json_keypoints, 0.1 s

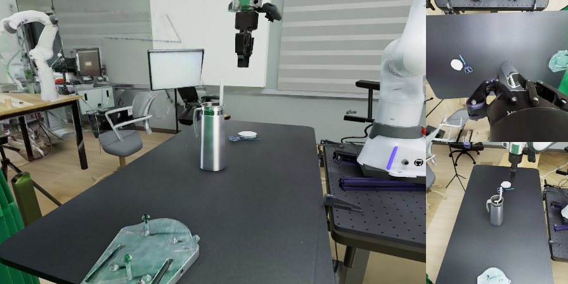R 478 22 360, 2 5 -100, 4 100 5, 58. Camera 260 917 391, 33 -89 -32, -94 -35 0
{"arm": {"points": [475.6, 15.7, 480.1, 476.9, -17.1, 358.3, 480.1, 60.4, 362.2]}}

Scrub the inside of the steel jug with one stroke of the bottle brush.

{"arm": {"points": [497.5, 28.7, 477.5, 505.5, -2.2, 355.5, 504.5, 75.6, 360.6]}}
